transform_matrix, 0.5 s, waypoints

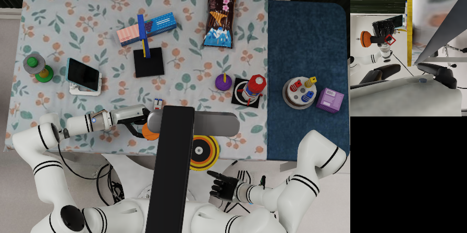R 172 -125 4, 50 87 0, 1 0 -100, 26, tips -4 78 129, -2 127 135, -12 91 82, -30 90 78, -49 95 76. L 276 64 111, -70 -71 0, 71 -70 0, 19, tips 15 76 132, 18 119 138, 22 87 83, 39 88 76, 57 95 71. Camera 70 -19 1449, 20 1 -98, 5 -100 0
right matrix: 0.865 0.008 0.502 0.172 -0.502 -0.004 0.865 -0.125 0.009 -1.000 0.000 0.004; gripper: 0.026; thumb: -0.004 0.078 0.129; index: -0.002 0.127 0.135; middle: -0.012 0.091 0.082; ring: -0.030 0.090 0.078; little: -0.049 0.095 0.076
left matrix: 0.000 0.713 -0.701 0.276 0.002 -0.701 -0.713 0.064 -1.000 -0.002 -0.002 0.111; gripper: 0.019; thumb: 0.015 0.076 0.132; index: 0.018 0.119 0.138; middle: 0.022 0.087 0.083; ring: 0.039 0.088 0.076; little: 0.057 0.095 0.071

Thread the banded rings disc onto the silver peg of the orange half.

right matrix: 0.857 0.010 0.515 0.183 -0.515 -0.002 0.857 -0.105 0.010 -1.000 0.003 0.005; gripper: 0.024
left matrix: 0.000 0.713 -0.702 0.276 0.003 -0.702 -0.713 0.064 -1.000 -0.002 -0.002 0.111; gripper: 0.000; thumb: 0.015 0.075 0.132
